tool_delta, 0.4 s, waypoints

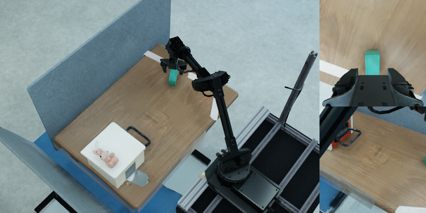R 53 1177 954, -1 100 2, -98 -1 18, 53. Camera 1238, 0 83 56, 100 0 0

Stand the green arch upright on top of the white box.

R504501539500503500501
